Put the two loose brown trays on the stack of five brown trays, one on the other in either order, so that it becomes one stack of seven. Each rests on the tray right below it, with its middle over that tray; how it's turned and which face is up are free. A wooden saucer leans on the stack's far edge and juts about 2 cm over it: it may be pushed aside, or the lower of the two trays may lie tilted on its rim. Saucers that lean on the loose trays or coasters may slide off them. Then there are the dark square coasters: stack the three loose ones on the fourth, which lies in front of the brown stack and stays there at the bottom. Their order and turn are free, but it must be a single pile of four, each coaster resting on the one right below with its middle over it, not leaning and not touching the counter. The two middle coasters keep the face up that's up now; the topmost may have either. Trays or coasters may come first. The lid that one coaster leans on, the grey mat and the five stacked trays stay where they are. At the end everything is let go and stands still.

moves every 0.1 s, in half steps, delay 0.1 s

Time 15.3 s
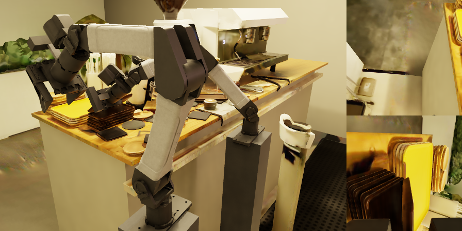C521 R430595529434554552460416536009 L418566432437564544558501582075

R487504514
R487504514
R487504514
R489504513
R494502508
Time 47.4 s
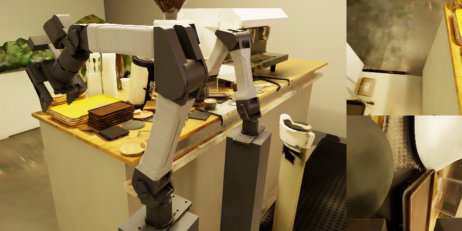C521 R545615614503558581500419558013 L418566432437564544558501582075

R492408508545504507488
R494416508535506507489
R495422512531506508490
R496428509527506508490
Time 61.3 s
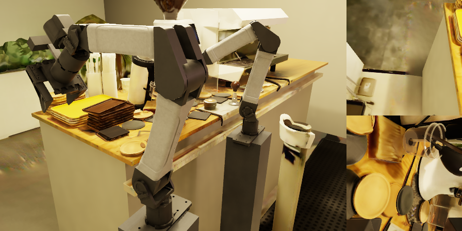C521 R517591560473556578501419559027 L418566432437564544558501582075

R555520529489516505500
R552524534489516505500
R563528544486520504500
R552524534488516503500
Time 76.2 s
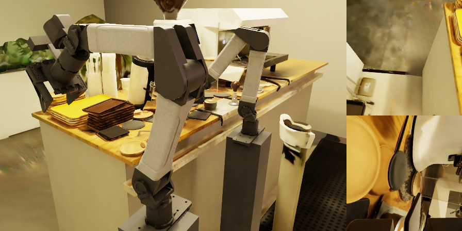C521 R532603570494541591496409541006 L418566432437564544558501582075

R472486447501490502494
R467482453501494504494
R460480450501494504494
R449484439501488502494
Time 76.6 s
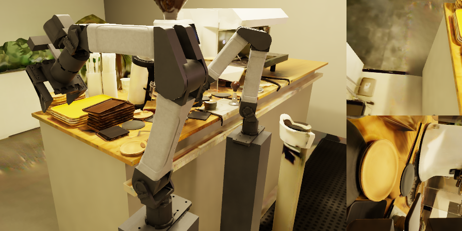C521 R526604560485543589491410542006 L418566432437564544558501582075

R460488450501490502494
R466492455502492499494
R461490454501492498494
R444488444501488498494
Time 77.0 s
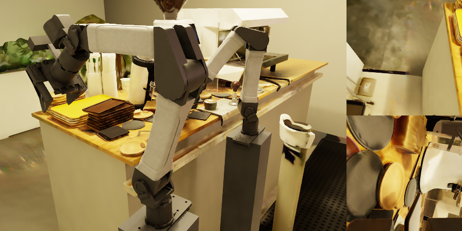C521 R518604551477544587487410542006 L418566432437564544558501582075

R453486454501492502494
R455486456501492502494
R454490456500492500494
R441490447499488498494
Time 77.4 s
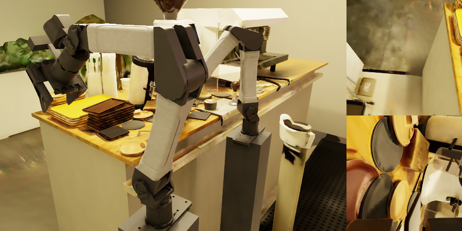C521 R509604543470545584482411542006 L418566432437564544558501582075

R452490457500492500494
R450490459498492501494
R447492456498492499494
R435494447498488499494
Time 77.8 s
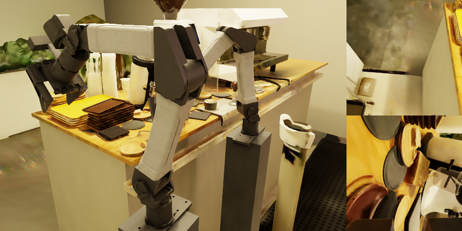C521 R500604535465546582479411541006 L418566432437564544558501582075

R447494456496490499494
R447494456496490499494
R443496457493490496494
R431498448493488496494
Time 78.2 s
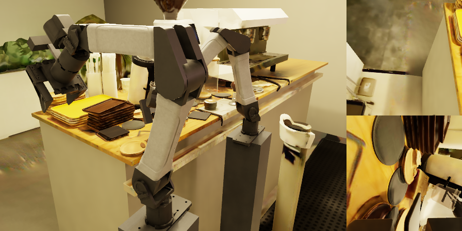C521 R491603528460547579476412540006 L418566432437564544558501582075

R443498455493488496494
R445498456493488496494
R441500455494488493494
R429500448494486491494
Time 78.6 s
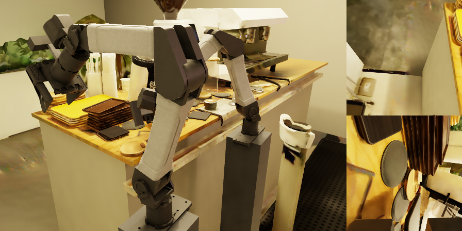C521 R481604521456549575474413542006 L418566432437564544558501582075

R441500455494488493494
R443498457494488491494
R441498457496488491494
R428500453494488491494
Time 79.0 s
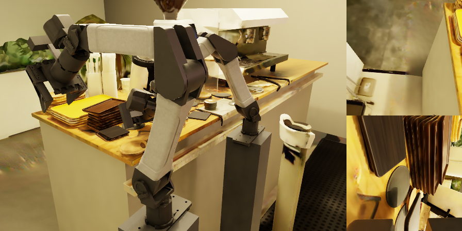C521 R471604514452551571472414543006 L418566432437564544558501582075

R444502459494488491494
R446502460494488491494
R444502459495488489494
R428502453493488489494
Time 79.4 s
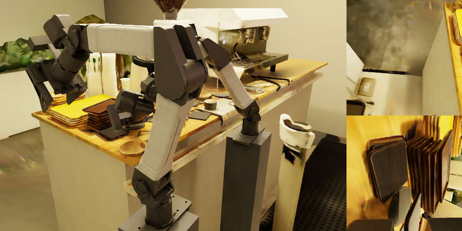C521 R460604507449554567469416544006 L418566432437564544558501582075

R444502461494490491494
R454504466495490489494
R462508475497492488494
R459510476497492488494
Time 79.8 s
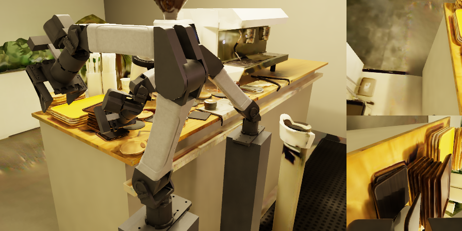C521 R450605501447556563467417545006 L418566432437564544558501582075

R466510480497494490494
R475508484497494490494
R487504489497496490494
R491508496498496492494
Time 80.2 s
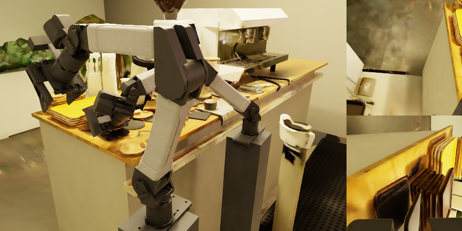C521 R444606498446558561465419546006 L418566432437564544558501582075

R494510500500496492494
R491514504500496494494
R489518505498498494494
R486518508
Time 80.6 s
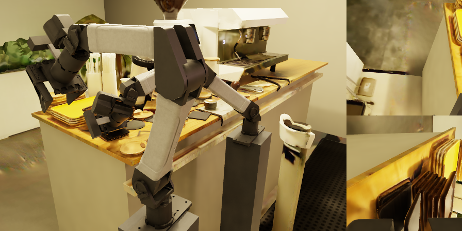C521 R443608498447559561462419545006 L418566432437564544558501582075

R483512506
R487506505
R489500505
R489496505
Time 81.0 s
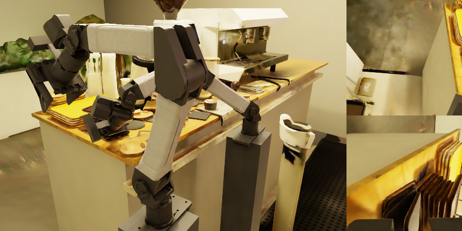C521 R442610497448560560460420545006 L418566432437564544558501582075

R489496505
R489496505
R491498506
R495500505
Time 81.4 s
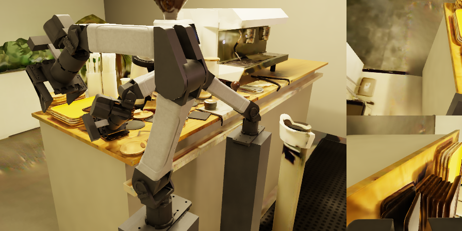C521 R441610497447560560461420546006 L418566432437564544558501582075

R499502502
R500502500
hold
hold
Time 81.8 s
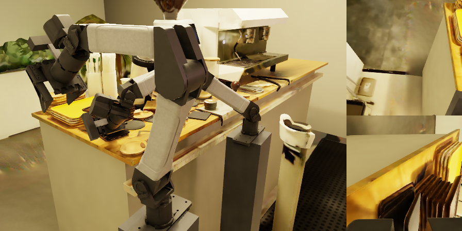C521 R441610498447560560461420546006 L418566432437564544558501582075

hold
R500502500500498500536
R499504502502498499536
R499504502500500500532
R501504502500500500510
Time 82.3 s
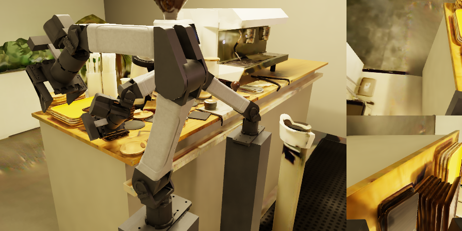C521 R440610498447560559461420546038 L418566432437564544558501582075

R511504493492500492500
R520502482481500484500
R546494494481500482500
R573490510483500484500
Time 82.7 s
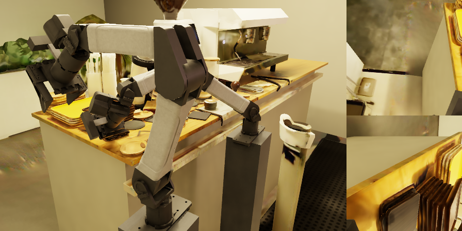C521 R440609497447564557458423548042 L418566432437564544558501582075

R598488528489498482500
R572472523490500492500
R551456528487500505500
R544456536486500510500
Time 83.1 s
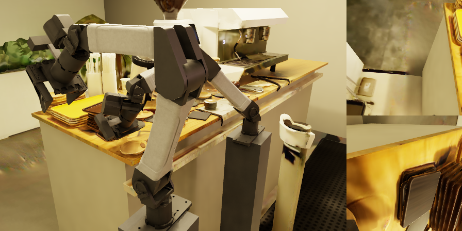C521 R454611500456572554448430550042 L418566432437564544558501582075

R565468551488498503500
R548472541491498504500
R544474540489496505500
R545476540489496505500
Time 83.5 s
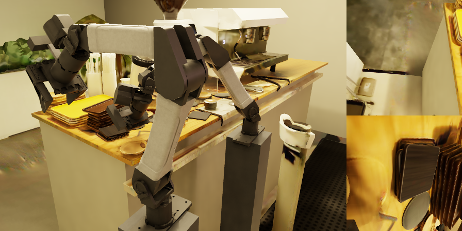C521 R463608508457574552447433552042 L418566432437564544558501582075

R560478548490494503500
R546476542490496503500
R546476544491496504500
R546480544491494504500
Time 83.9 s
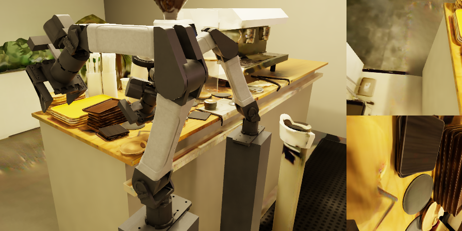C521 R471607516458577548446436554042 L418566432437564544558501582075

R563486552492494500500
R550484541494494500500
R546486542492494502500
R551488545492492502500
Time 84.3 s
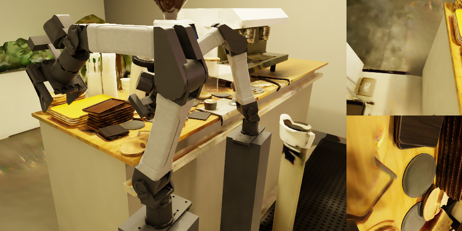C521 R480606524459579546444439555042 L418566432437564544558501582075

R565492553492492500500
R553490544494494500500
R548492541494494502500
R548496543494492500500
